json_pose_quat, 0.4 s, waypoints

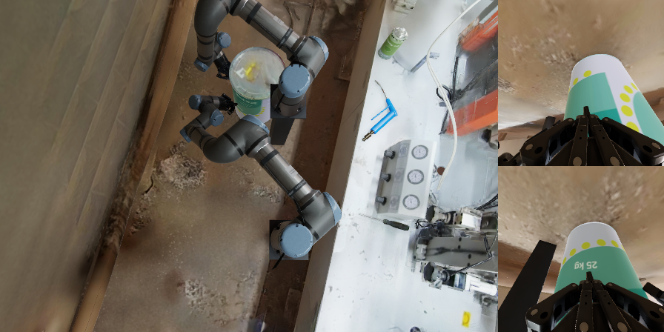R -256 429 -371, 61 26 -74, -43 90 -3, 0. L -279 573 -367, 44 -49 -76, 73 68 -1, 0. Camera -165 -284 1435, 0 20 -98, 100 2 0
{"right": {"position": [-0.256, 0.429, -0.371], "rotation": [0.352, -0.212, 0.910, 0.064], "gripper": 0.000}, "left": {"position": [-0.279, 0.573, -0.367], "rotation": [0.317, 0.371, 0.860, -0.145], "gripper": 0.000}}

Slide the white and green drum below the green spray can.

{"right": {"position": [-0.232, 0.435, -0.364], "rotation": [0.362, -0.192, 0.911, 0.052]}, "left": {"position": [-0.256, 0.577, -0.361], "rotation": [0.319, 0.372, 0.860, -0.145]}}
